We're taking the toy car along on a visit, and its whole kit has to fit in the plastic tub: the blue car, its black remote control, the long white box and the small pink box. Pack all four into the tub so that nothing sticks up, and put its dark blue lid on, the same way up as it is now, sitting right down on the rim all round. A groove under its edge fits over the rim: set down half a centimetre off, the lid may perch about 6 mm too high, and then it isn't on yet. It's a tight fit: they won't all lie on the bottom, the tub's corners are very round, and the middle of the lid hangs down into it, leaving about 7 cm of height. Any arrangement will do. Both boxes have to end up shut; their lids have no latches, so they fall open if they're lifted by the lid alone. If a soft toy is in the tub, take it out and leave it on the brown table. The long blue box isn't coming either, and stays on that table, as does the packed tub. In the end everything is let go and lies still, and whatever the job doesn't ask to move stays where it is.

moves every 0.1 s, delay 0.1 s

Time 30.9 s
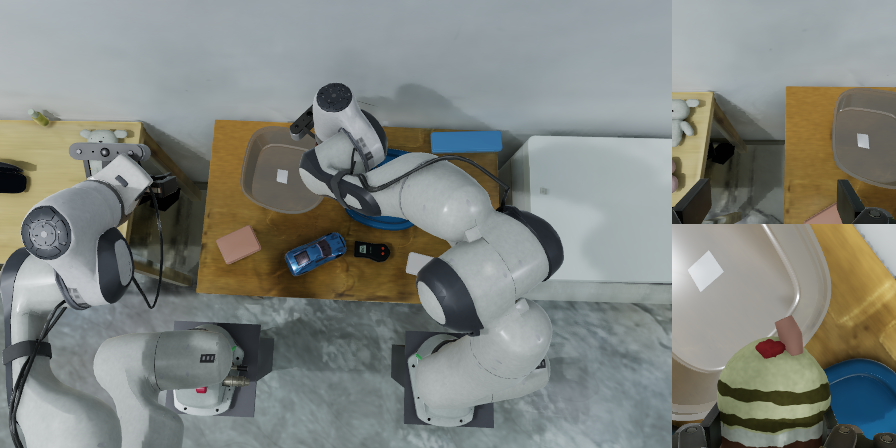C578 R501809355500600498567502574064e557680272 L408740327504587549600498497088e420696175

R536502502
R538502502
R538502502
R543503502
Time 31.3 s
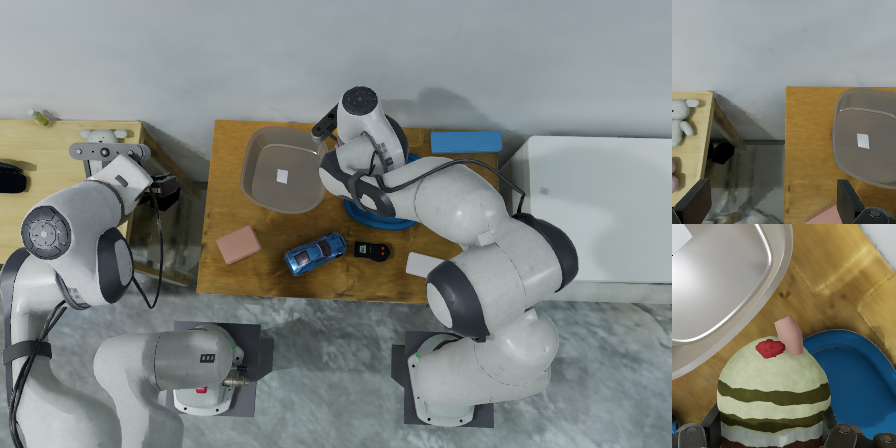C578 R513811355500600497568502574064e561678269 L408740327504587549600498497088e420696175

R535502503
R537502503
R538502503
R542502503
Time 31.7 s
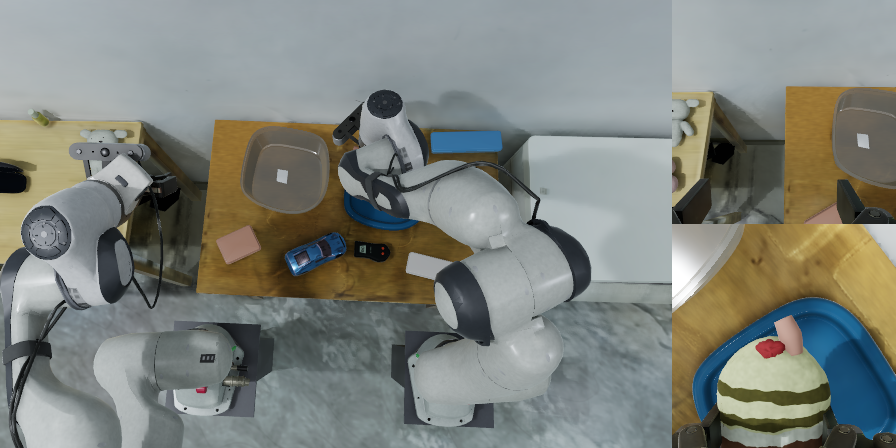C578 R525813354500600497568502574064e564676267 L408740327504587549600498497088e420696175

R535501503
R537501503
R538501503
R543502503
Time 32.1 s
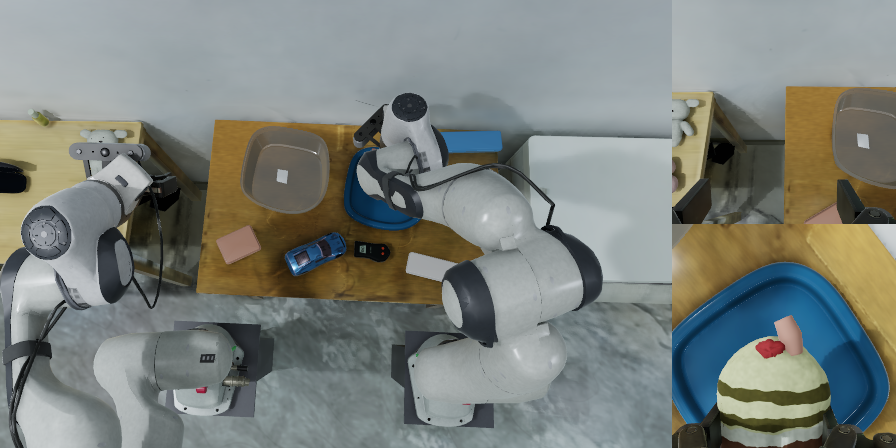C578 R537815353500600497568502574064e566675266 L408740327504587549600498497088e420696175

R535501504
R537501504
R538502504
R542502504
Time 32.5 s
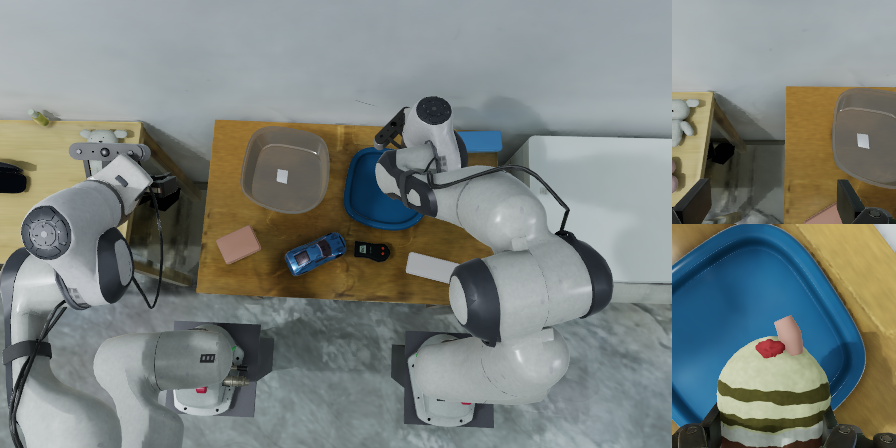C578 R549817353500600498568502574064e569675265 L408740327504587549600498497088e420696175

R535501504
R537501504
R538502504
R543502504
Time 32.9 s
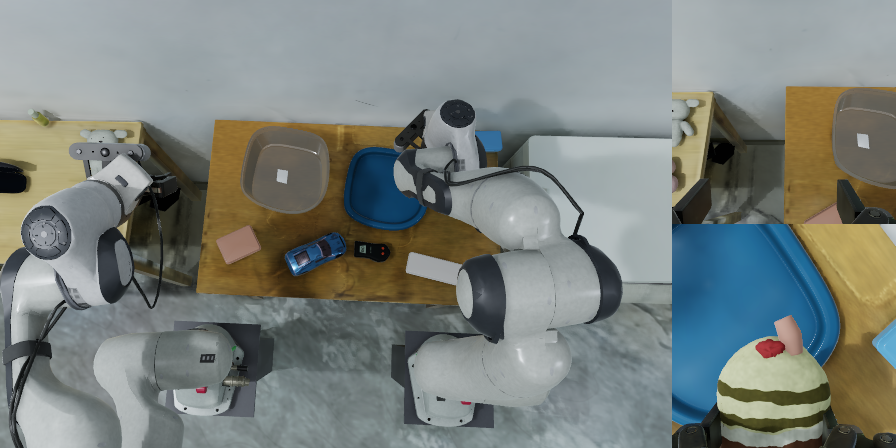C578 R561819352499600498568502574064e572675265 L408740327504587549600498497088e420696175

R536501505
R538502505
R539504505
R543506505
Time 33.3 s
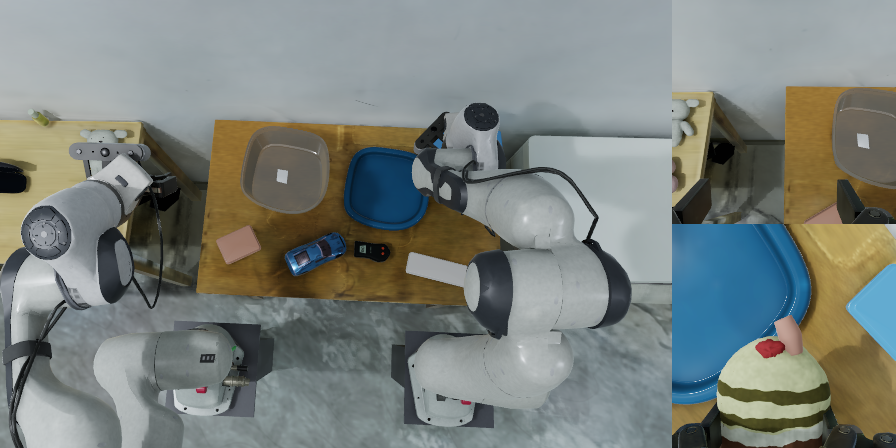C578 R573820351499600498568502573064e575675265 L408740327504587549600498497088e420696175

R535506506
R530515507
R523522508
R516524509
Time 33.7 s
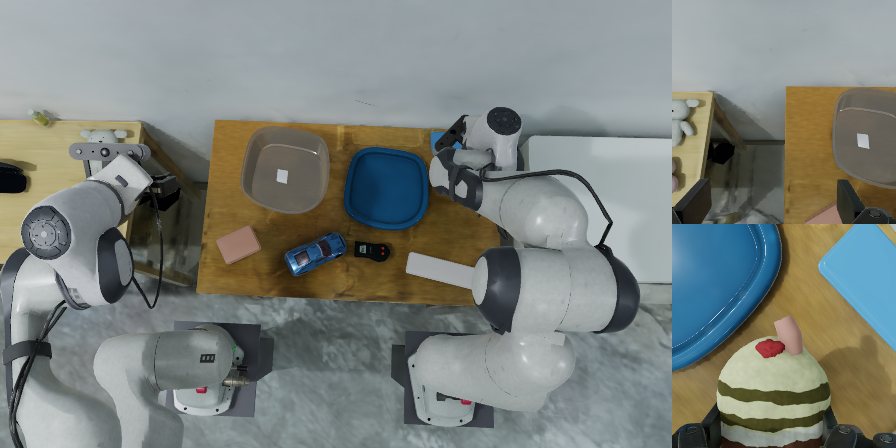C578 R584821350499600499568501573064e577675265 L408740327504587549600498497088e420696175

R511528509
R507527510
R504522511
R504520512
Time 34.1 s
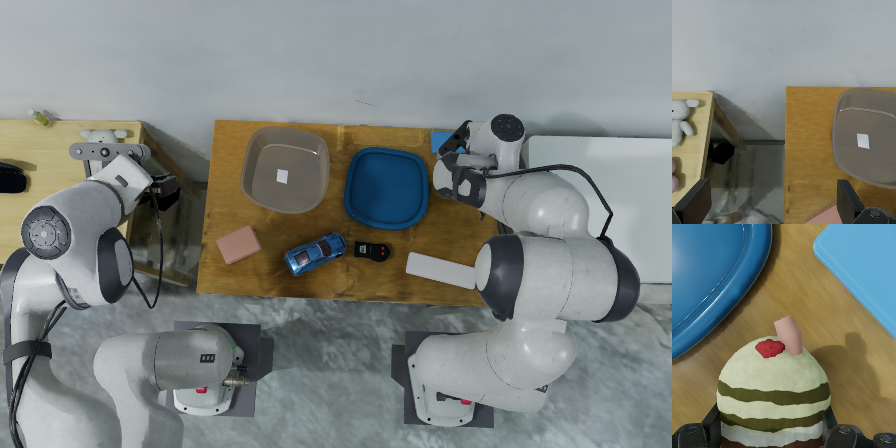C578 R586828349499600499568502573064e579677269 L408740327504587549600498497088e420696175

R504517512
R505516513
R505512513
R505512513
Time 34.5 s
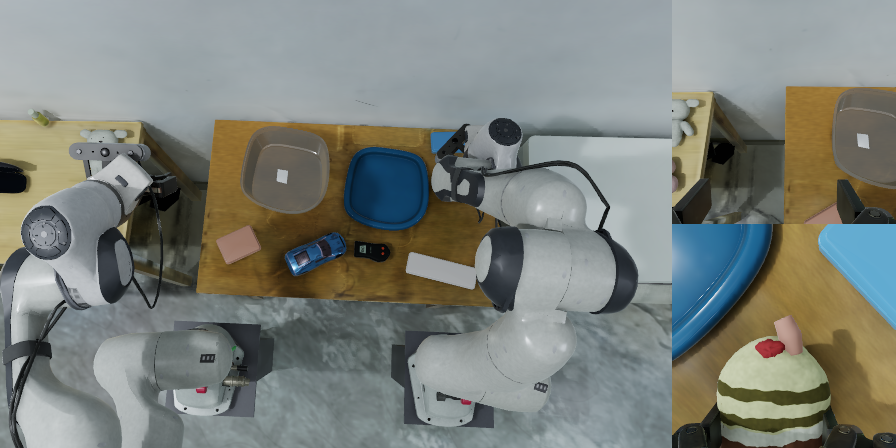C578 R586832349498600499568502573064e580679272 L408740327504587549600498497088e420696175

R505512513
R505511514
R505512514
R505512514
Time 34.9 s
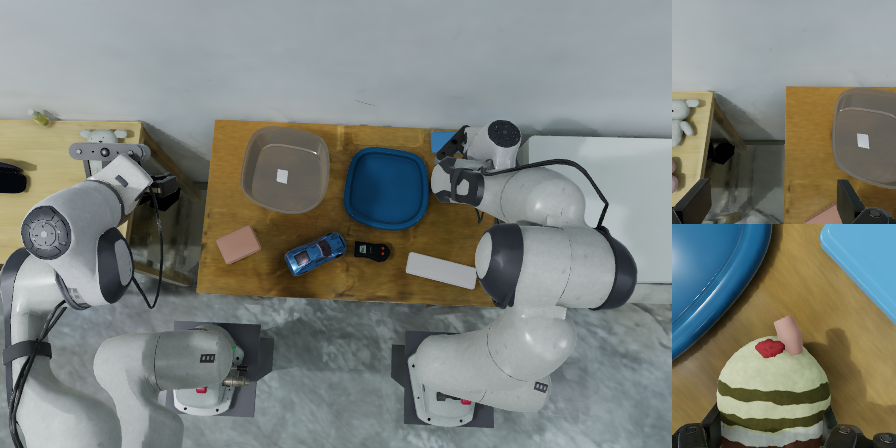C578 R586833349498600499568502573064e580680274 L408740327504587549600498497088e420696175

R505511514
R505509514
R506507514
R506506514
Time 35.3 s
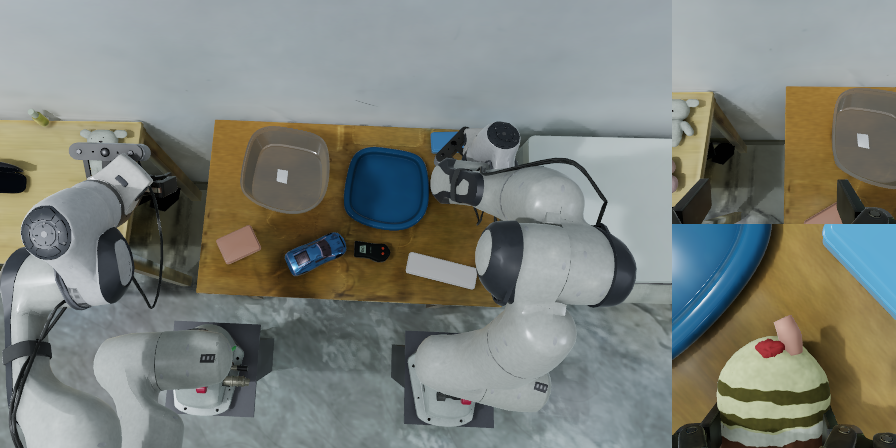C578 R586835349498600499568502573064e580680275 L408740327504587549600498497088e420696175

R506506515501498498514
R505506513
R502506509500499498524
R500504504500499499520
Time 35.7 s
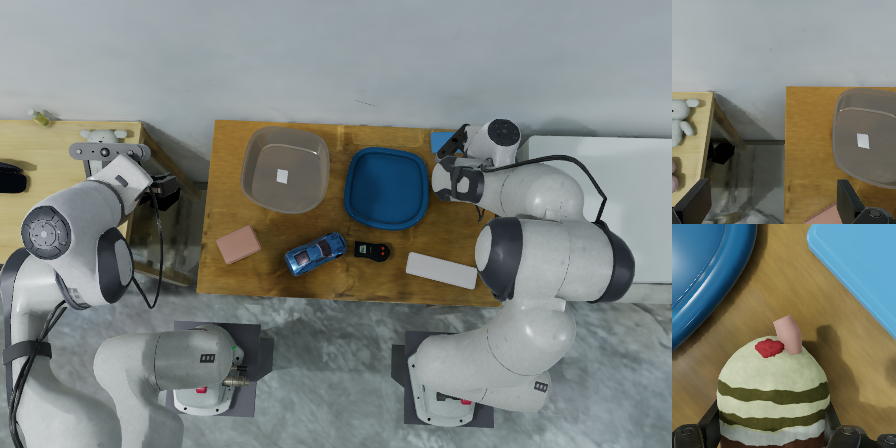C578 R587836352499600499568501574073e581682276 L408740327504587549600498497088e420696175

R499502501500500499509
hold
R500498498
R500497498
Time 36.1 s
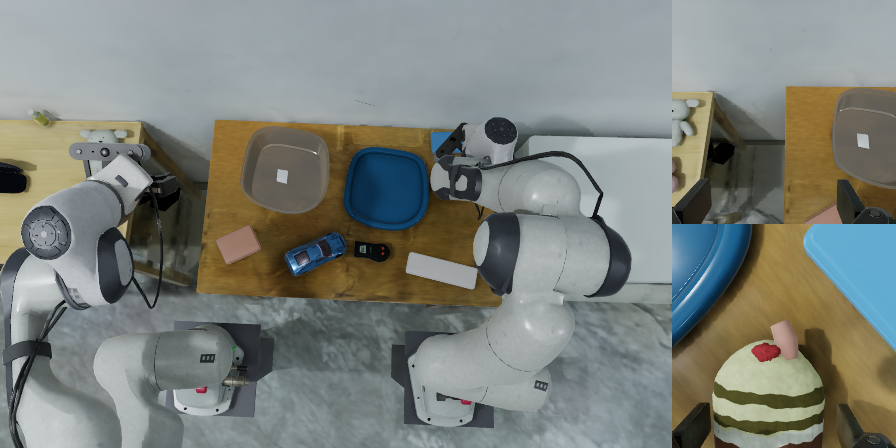C578 R587837353500600499566501575088e580683278 L408740327504587549600498497088e420696175

R500497498
R500497498
R500497498
R500497498
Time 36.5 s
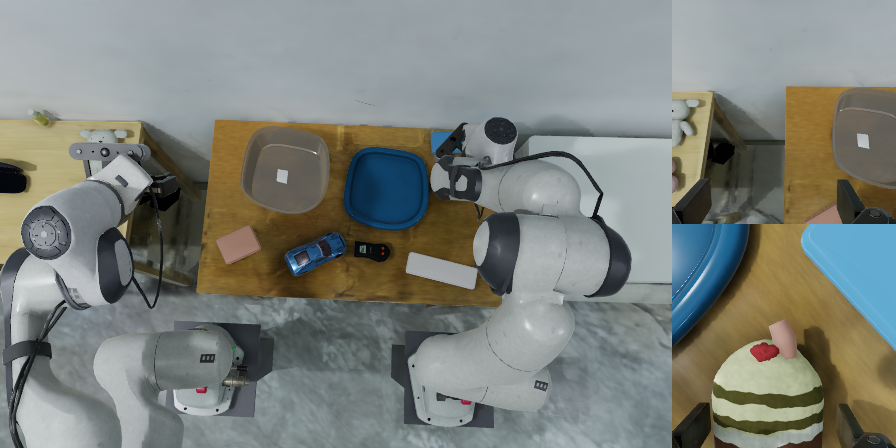C578 R587837353500600499567501574088e580683278 L408740327504587549600498497088e420696175

R500497498
R500497498
R500497498
R500498497
R499499496
R499500496
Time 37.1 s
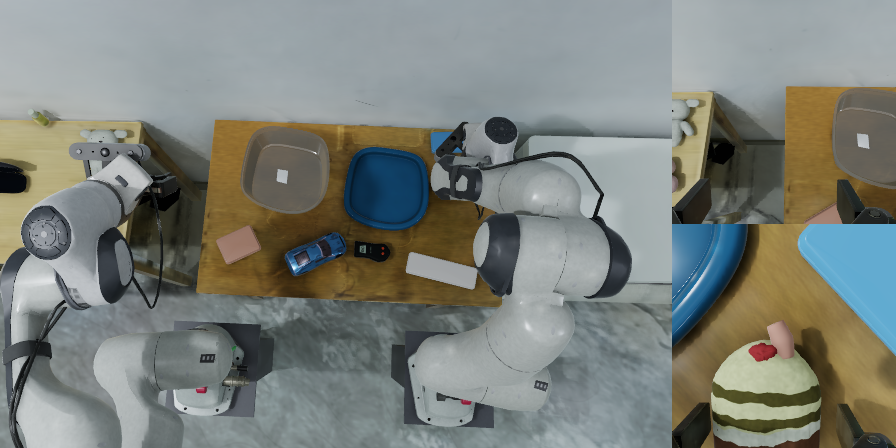C578 R587837353500600500567500574088e580683278 L408740327504587549600498497088e420696175

R499500497
hold
hold
hold
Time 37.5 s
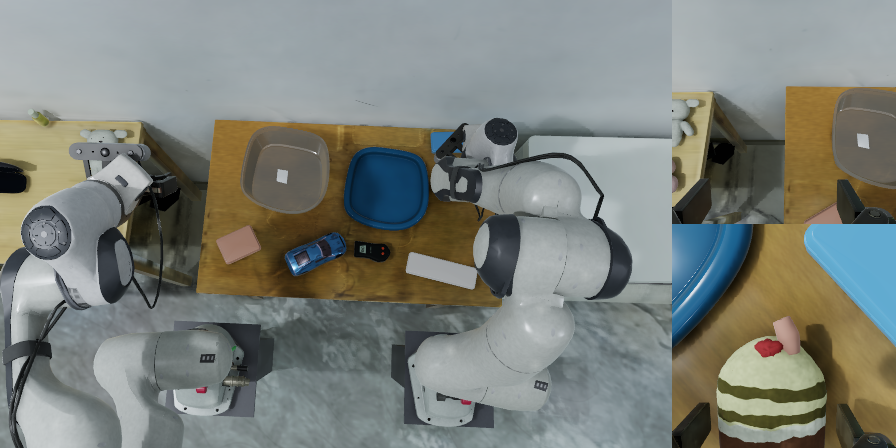C578 R587836352500600500567500574088e580682277 L408740327504587549600498497088e420696175

hold
R500491501 L507504498500502501500
R500481501 L514508497499504501500
R501467500 L527514494498508502500
R501456498 L538520491498512503500
R500455497 L541522490498512503500
R501458494500505502500 L544523488498514502500
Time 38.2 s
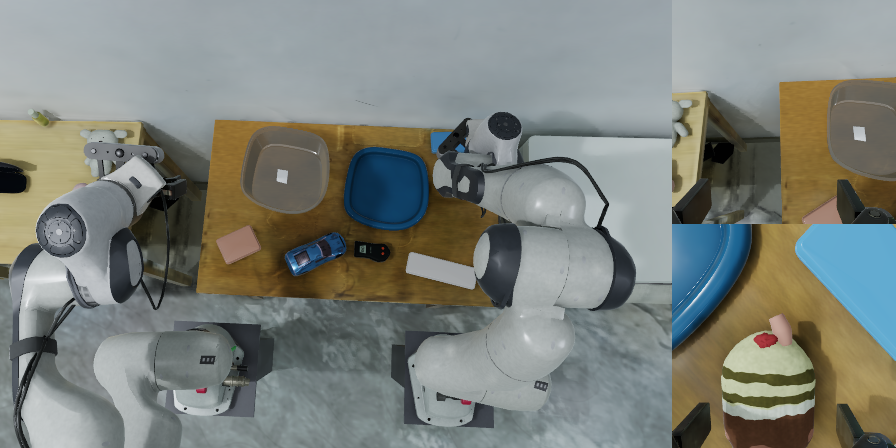C578 R588829353501600500567499574088e579679272 L414743327504588547600501491088e418696175

R502464491499510503500 L545523487499514502500
R503469490499515505500 L548523485499515502500
R502479492499513505500 L538518487500511501500
R504479493499513505500 L538518488500512501500
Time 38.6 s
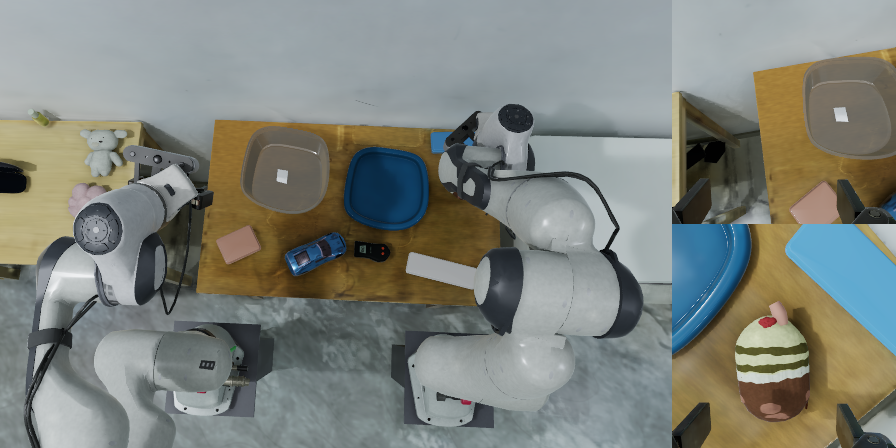C578 R590817351501600499573500568088e577674263 L425750325506590543598504479088e414696175

R504478493499515505500 L539519488501512501500
R506475492499517505500 L544522487500514501500
R504479494499513504500 L536518489501511500500
R504476494500514504500 L537519489500512500500
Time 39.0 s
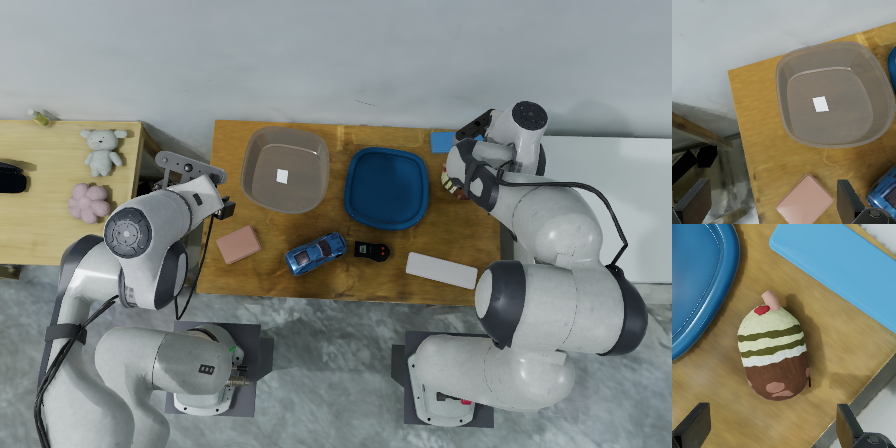C578 R592811349499600498582502557088e577672258 L436755322508591541595506468088e409696176

R504475493500515505500 L539520489500512501500
R505472492500517506500 L544524488499514502500
R504477494500513505500 L536520491499511501500
R505476494500514505500 L537522492498511501500
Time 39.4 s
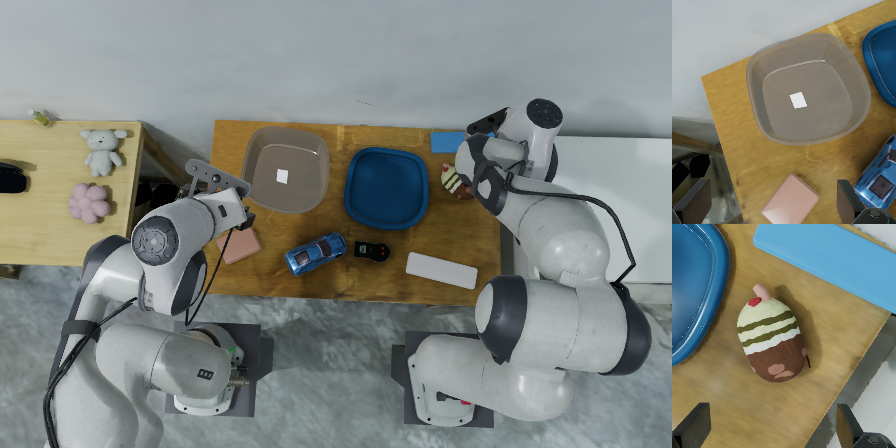C578 R594804347497600498589504545088e576670252 L446759319510591540590509458088e405696177

R504475494500515505500 L539523492497512501500
R504473494499517506500 L544526491497513502500
R503478496500513505500 L537522492497511501500
R503475497500513505500 L538524492496511501500
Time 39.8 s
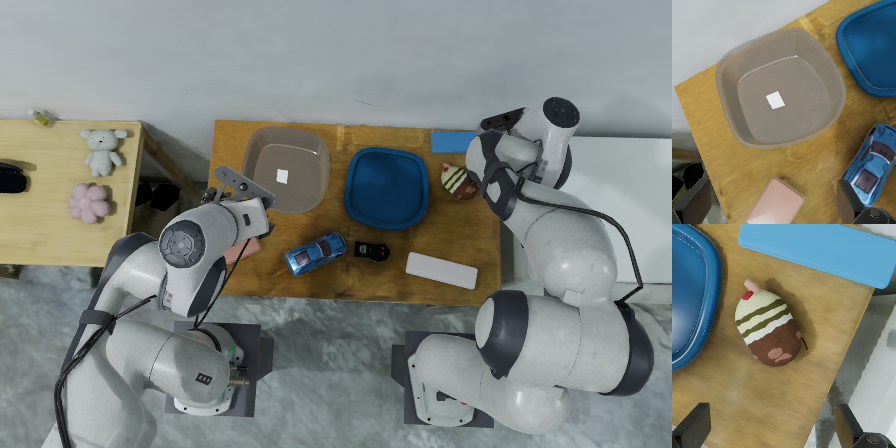C578 R597798344494600498595506531088e576669247 L456765317511592537585510448088e402692181

R504474497500515505500 L539524491496512502500
R505471496500517506500 L544526490496513502500
R503475499501513505500 L537520492497511501500
R504474500501513505500 L539520492496511501500
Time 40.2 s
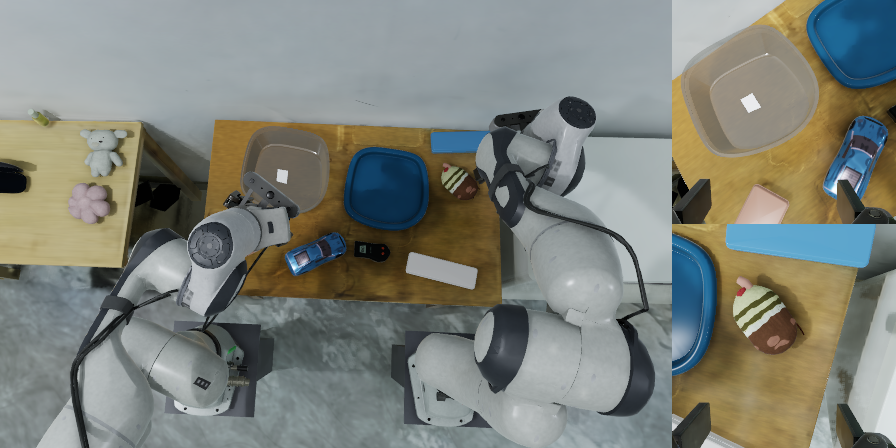C578 R599791341493600498598508517088e575668241 L466771315512593534579512439088e401687188

R503473500501514506500 L541520492496512502500
R504471500500515506500 L546522491496514502500
R503476502500512506500 L538519492496511502500
R502479504501509505500 L539521492496511502500
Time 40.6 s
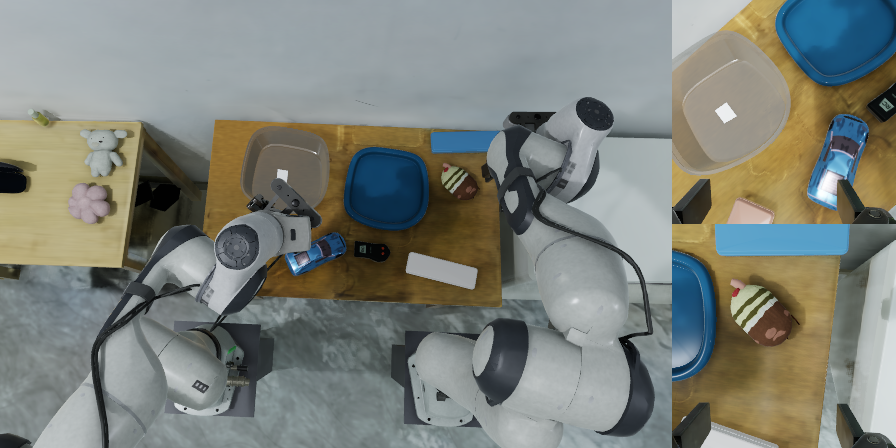C578 R601785339491600499599509504088e574668236 L476776312513594531571513431088e403681196

R500483505501508505500 L541522492495512502500
R500484505501507505500 L546523490495513502500
R499487506501506505500 L538519491496511501500
R499489508501504504500 L539521491495511502500
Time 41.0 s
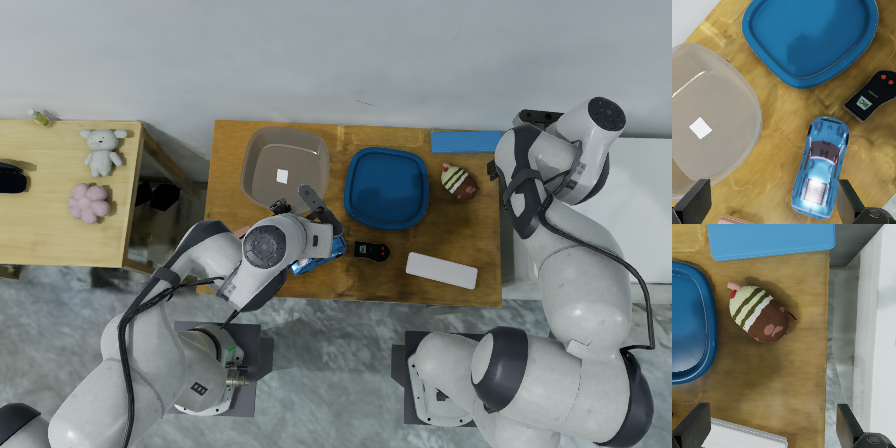C578 R603781338489599499599510496088e573667234 L486781310513595528563514423088e407675206

R498492508501502504500 L540522491496512502500
R497493509501501504500 L545523490496513502500
R497494509501501504500 L537519492496510502500
R497494509501501504500 L538521492496511502500
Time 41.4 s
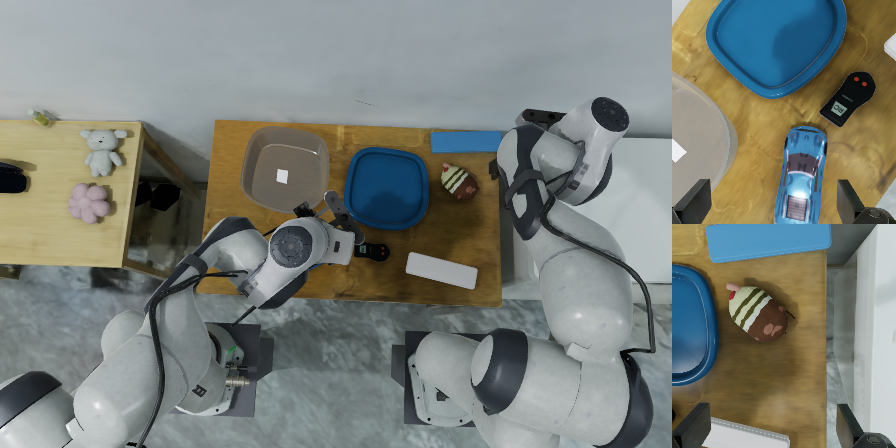C578 R603780338489599500599511494088e573667233 L496787308514596524554513417088e414671215

R498495508501500503500 L539522493496512503500
R499497506 L543524492497514503500
R500500504 L534520494497511503500
R500503503 L536521494497512503500
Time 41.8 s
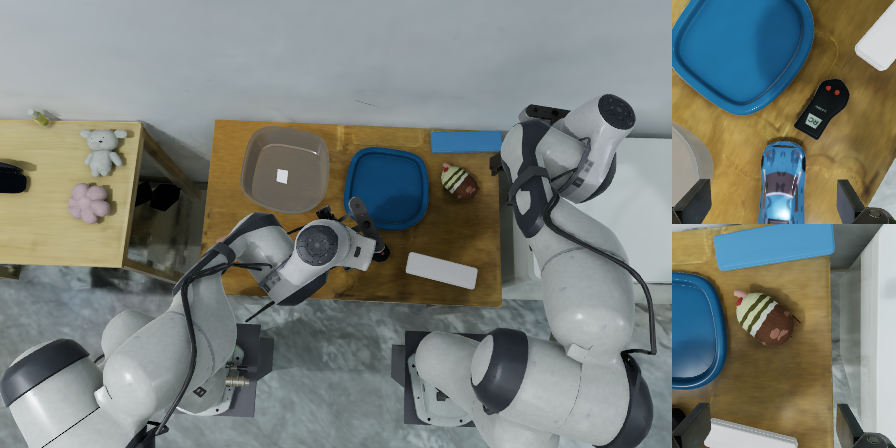C578 R602778339486599501599514492088e573667233 L507792305514597519545511411088e421668225

R500504502 L538522494497513504500
R500504502 L542524493498514504500
R500503502 L534520495498511503500
L536522495497510503500
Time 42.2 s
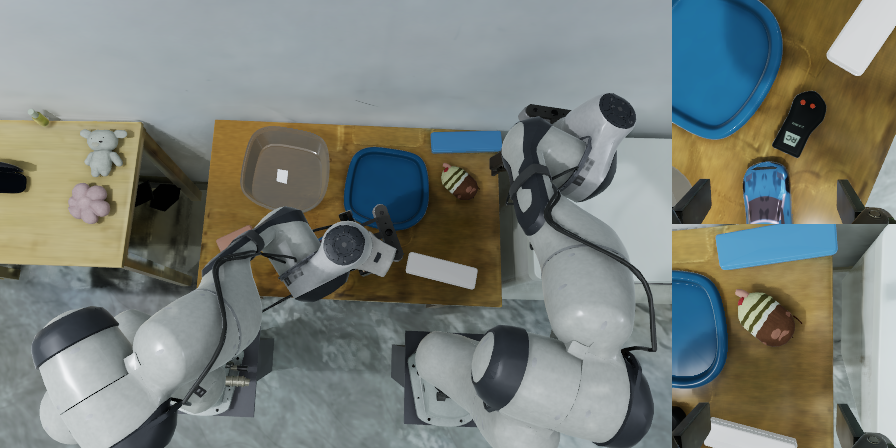C578 R602778339486599501599514494088e573667234 L517797302512598516533511406088e428668234

L537523495498510503500
L542524494498512504500
L534520495498509503500
L536522495497509503500
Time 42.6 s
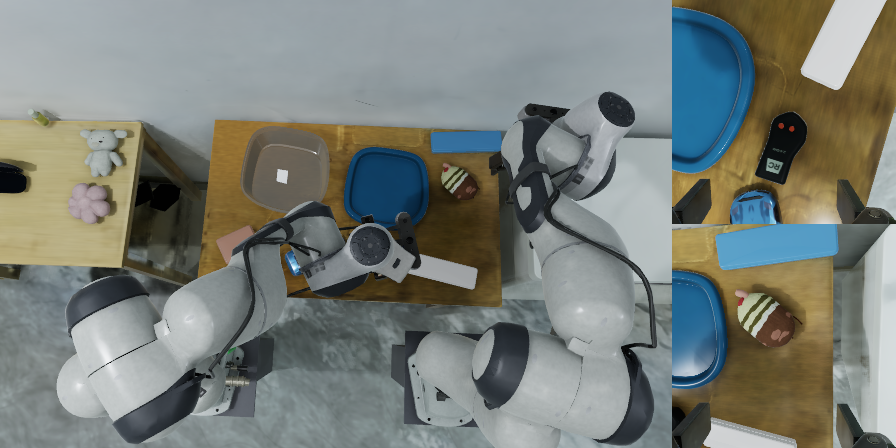C578 R602779340486599500599514494088e573667235 L527802300511599513521510403088e436669245

L536523495497510504500
L540525493497511504500
L533520493497508504500
L535522491497508504500
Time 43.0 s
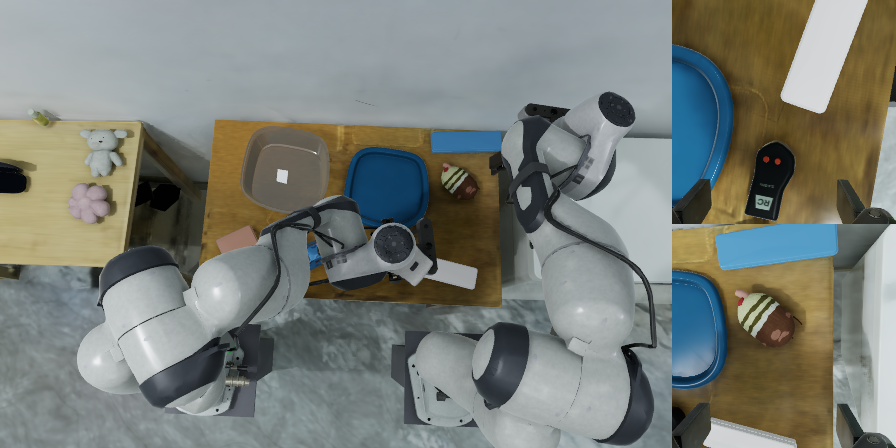C578 R602779340486599500599514494088e573667235 L537808299510599509510508401088e443673255

L537522491498510505500
L541524491498511505500
L533520493498509504500
L534522494498509504500
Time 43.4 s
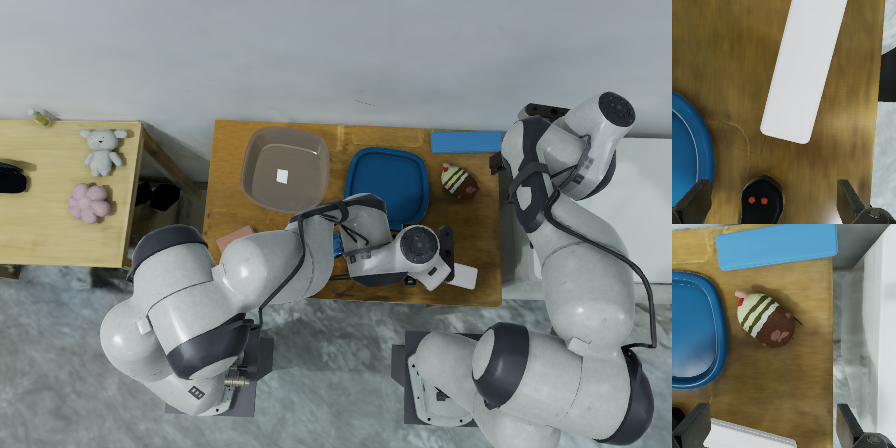C578 R602779340486599501599514494088e573667235 L548813296508600506500506400088e450678263

L535524495498510505500
L538524495499512505500
L533521496499511504500
L531520497499510504500
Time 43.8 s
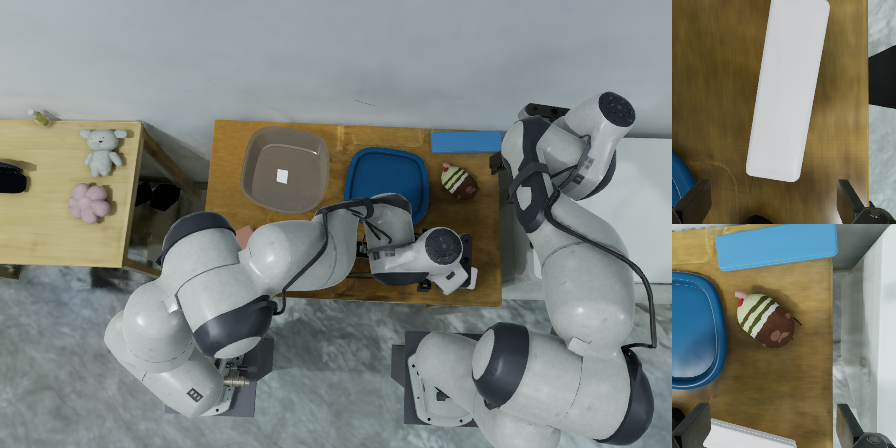C578 R602779340486599501599514494088e573667235 L558818293505600503491503400088e458685269

L526519498499510504500
L523516500500509504500
L521515500500508503500
L517513500501507503500
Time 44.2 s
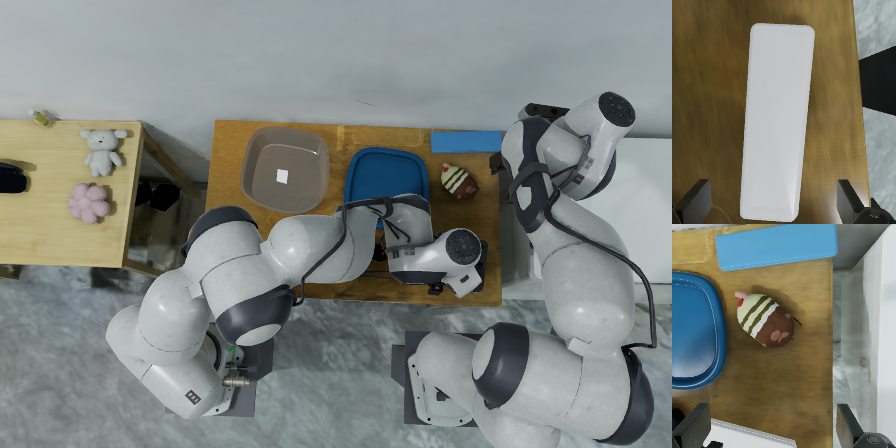C578 R602779340486599501599514494088e573667235 L565823292503600500483501401088e464691273

L513511501501506503500
L510509501501506503500
L509508501501505502500
L509507501501505502500
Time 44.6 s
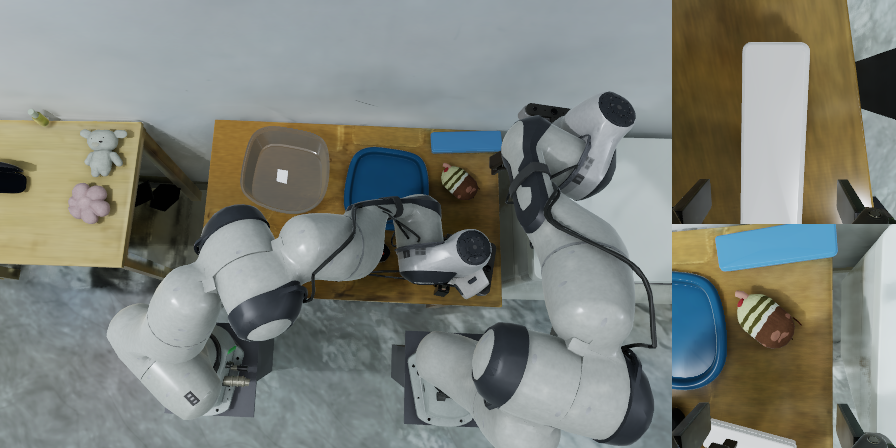C578 R602779340486599501599514494088e573667235 L569825291502600499479499402088e468695274

L508508501501505502500
L508508501502505503500
L506507501502504502500
L504506502502504502500
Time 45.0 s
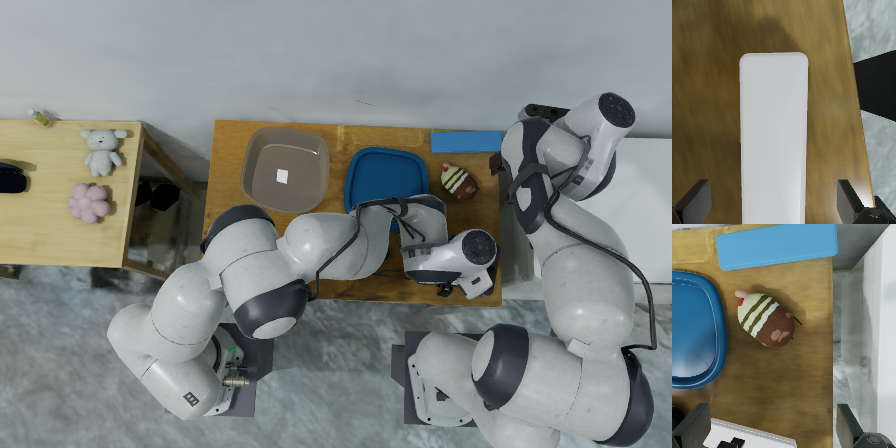C578 R602779340486599501599514494088e573667234 L572826291502600499477499403088e470697275

L501505502502503502500
L499504503502503502500
L499503503502502502500
L499503502502502502500
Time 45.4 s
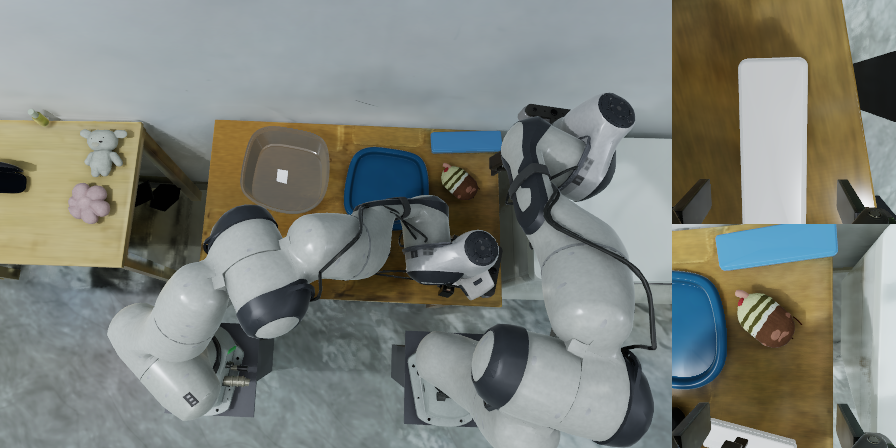C578 R602779340486599501599514494088e573667234 L573827291501600499476499403088e470698275

L500503501
L500502500
hold
hold
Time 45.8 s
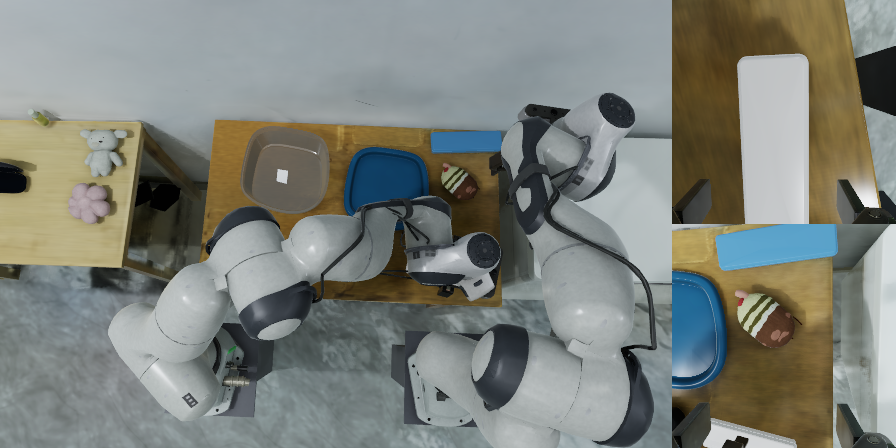C578 R602779340486599501599514494088e573667234 L572827291500600500474500403088e471698275

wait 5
L500507501
L501515501499499500500
L501515501
L503518501
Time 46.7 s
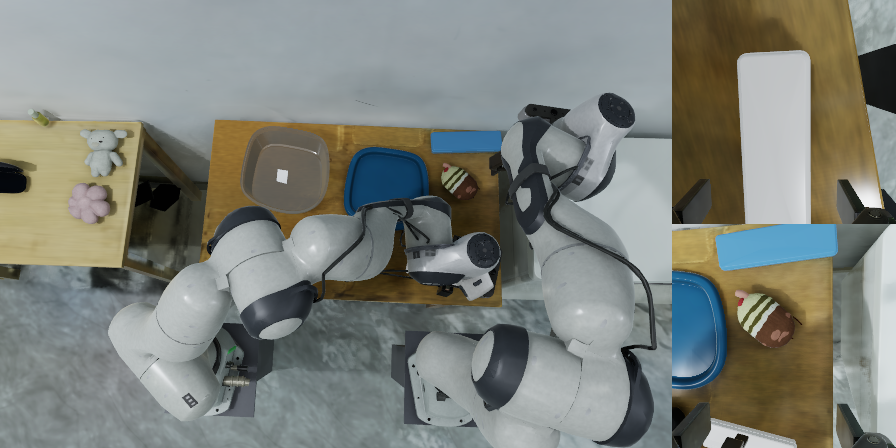C578 R602779340486599501599514494088e573667234 L572829291499600500474500403088e472699275

L505517500
L506516500
L506512499
L506510499500498498487
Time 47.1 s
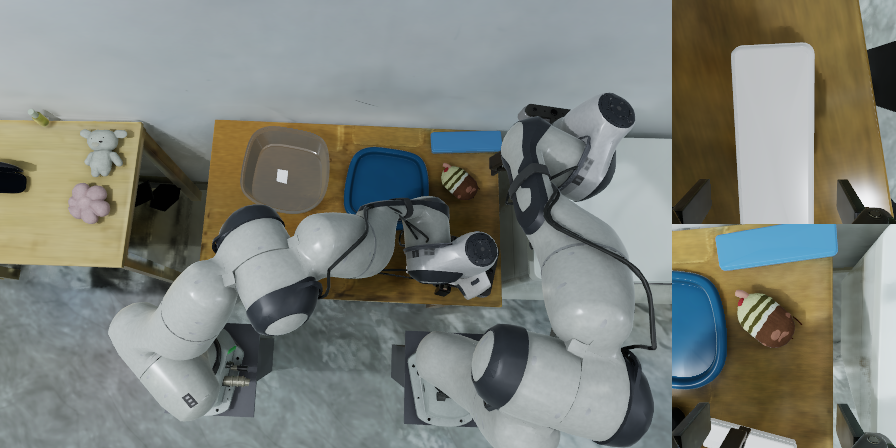C578 R602779340486599501599514494088e573667234 L572834291498600499474499403088e473702276

L505509500500498498487
L505508500501498498488
L504508500
L504507499
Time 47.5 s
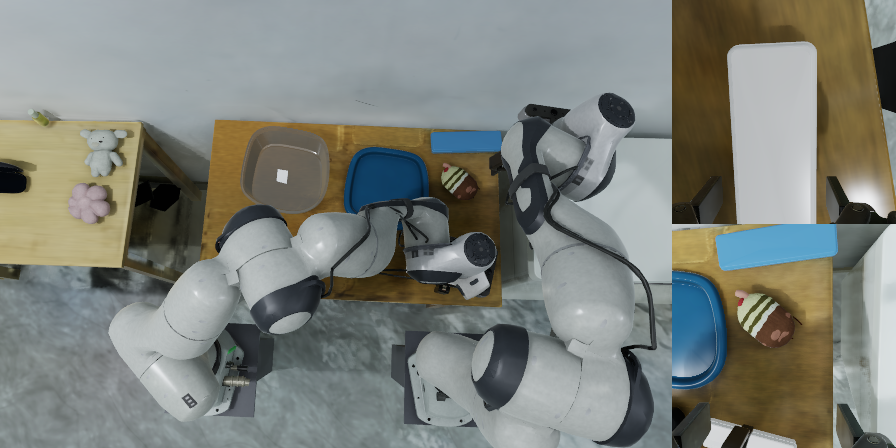C578 R602779340486599501599514494088e573667234 L572836292498600499474499403075e474703277

L505505499
L505504499
L505503499
L504503500
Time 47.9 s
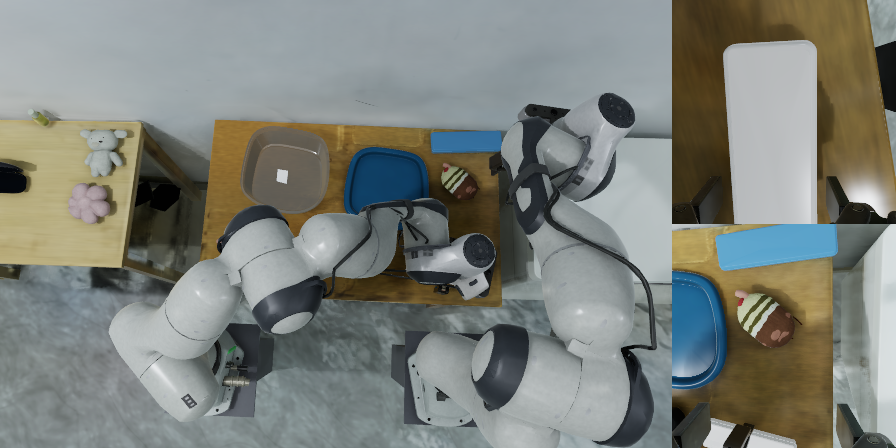C578 R602779340486599501599514494088e573667234 L572838291498600499474499403075e475704277

L504502500
L504502500
L504502499500498498491
L504502499500498498491
L503502499500498499487
L502502499
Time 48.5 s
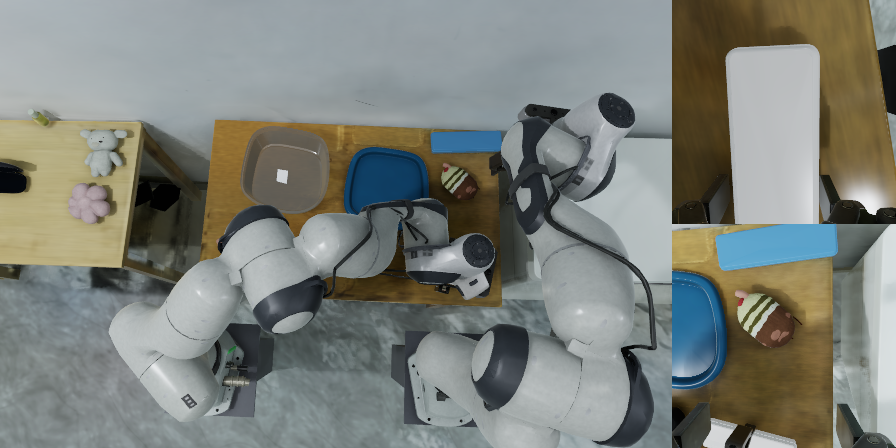C578 R602779340486599501599514494088e573667234 L573838291499600499475499403066e475704277

L501501499500499500492
hold
L500500501500500500492
L500500501500500500495
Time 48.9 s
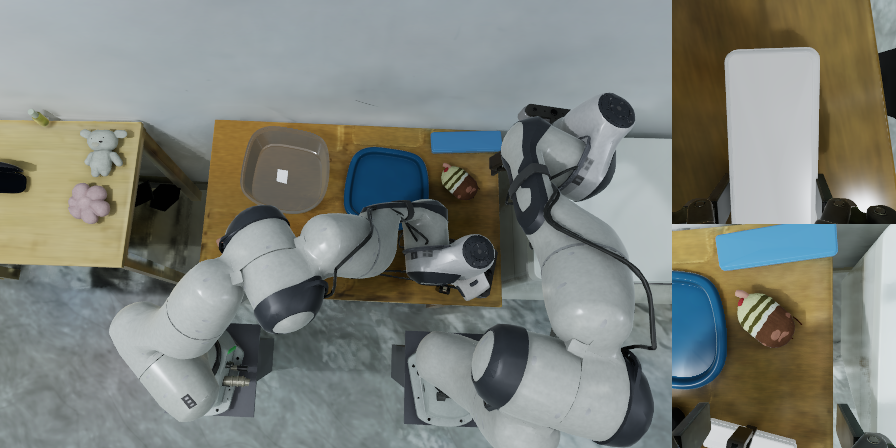C578 R602779340486599501599514494088e573667234 L573839291500600499476499403058e475704277

L500500501500500500460
L500501500500500500460
L500501500500500500460
hold
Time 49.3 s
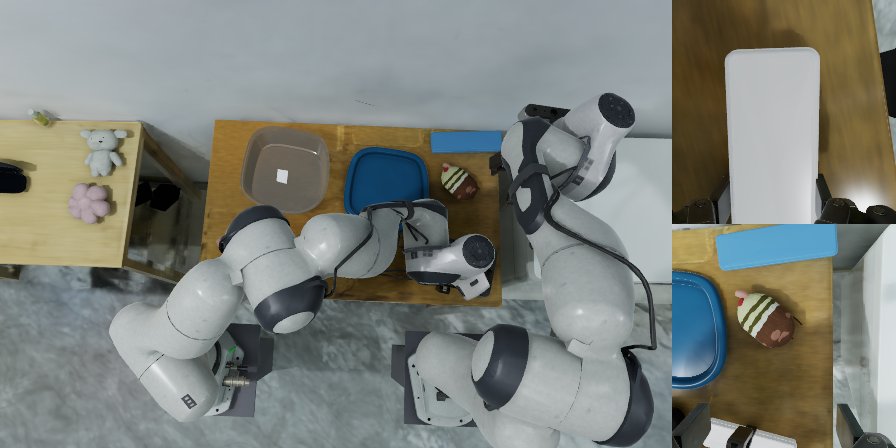C578 R602779340486599501599514494088e573667234 L573838291500600500476499403058e475704277

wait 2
L500491500
L500481500
L499460500
L497439499
L477431506500499501490
L458430514498498501490
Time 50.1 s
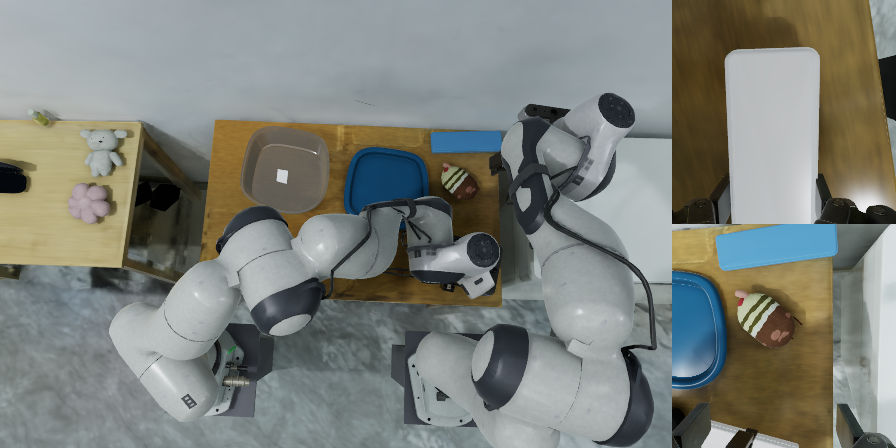C578 R602779340486599501599514494088e573667234 L575831293501600501476502403058e473701276

L443449519498498502490
L434468520497499502490
L433483516496500502490
L448491505496501501490
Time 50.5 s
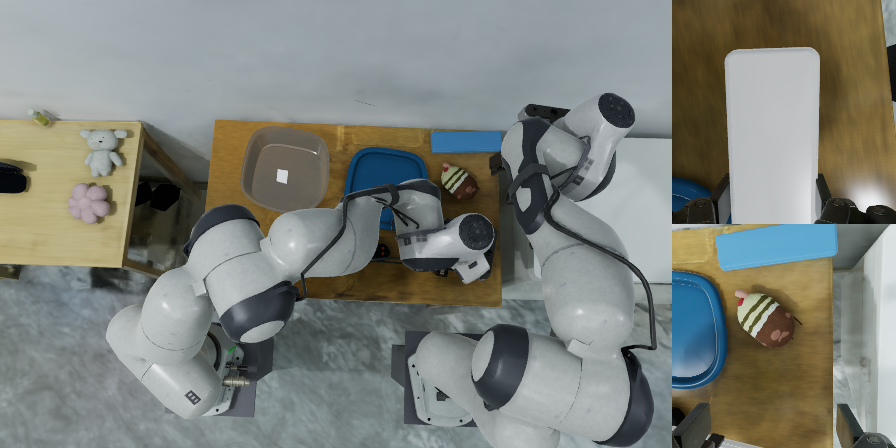C578 R602779340486599501599514494088e573667234 L565817302500600503479503402058e464691274

L453492504496501500490
L454491505497500500490
L451490508497500500490
L457489506
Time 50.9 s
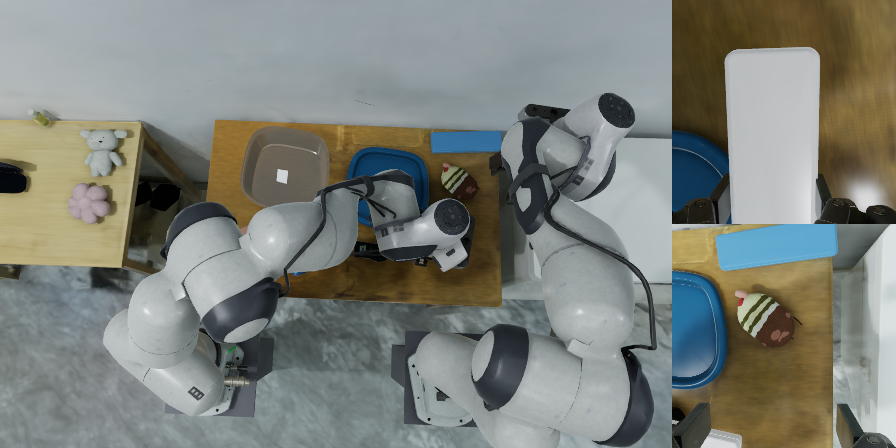C578 R602779340486599501599514494088e573667234 L553817307499600502480502402058e457686273

L455488508
L453488509
L450489511
L456490507498500499490
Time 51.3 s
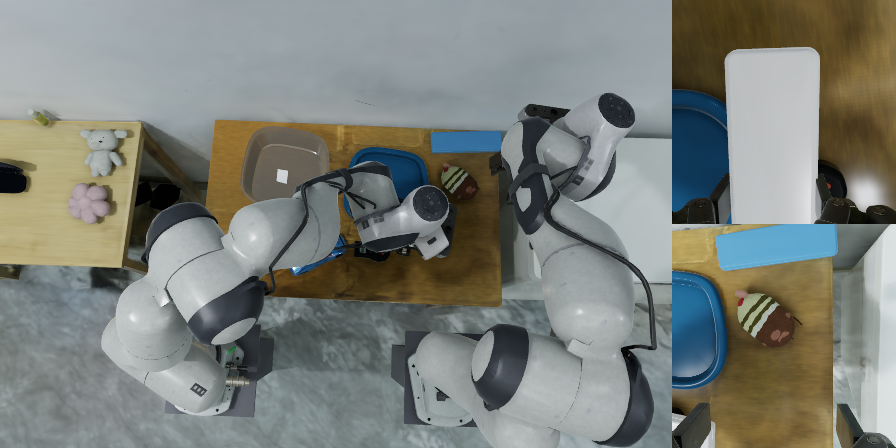C578 R602779340486599501599514494088e573667234 L543816313499600502481501402058e452683272

L455490508
L454490508
L450489510
L457490507
